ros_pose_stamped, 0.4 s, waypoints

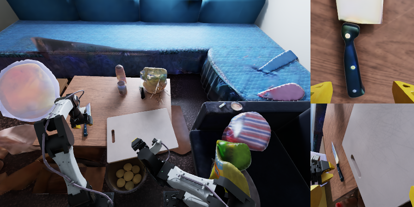R 236 -6 104, 75 42 -51, -30 -47 -83, 86. L 409 370 34, 0 -3 -100, 25 -97 2, 59. Camera -47 -65 830, 63 -3 -78, -2 -100 2
right_pose: {position: {x: 0.2361, y: -0.0055, z: 0.1042}, orientation: {x: -0.801, y: 0.338, z: -0.303, w: 0.391}}
right_gripper: {position: 0.0856}
left_pose: {position: {x: 0.4091, y: 0.3697, z: 0.0344}, orientation: {x: 0.992, y: 0.126, z: -0.004, w: 0.012}}
left_gripper: {position: 0.0593}

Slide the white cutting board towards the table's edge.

right_pose: {position: {x: 0.2241, y: -0.0183, z: 0.0496}, orientation: {x: -0.688, y: 0.469, z: -0.371, w: 0.410}}
right_gripper: {position: 0.0852}
left_pose: {position: {x: 0.4067, y: 0.3753, z: 0.0285}, orientation: {x: 0.991, y: 0.130, z: -0.012, w: 0.007}}
left_gripper: {position: 0.0590}
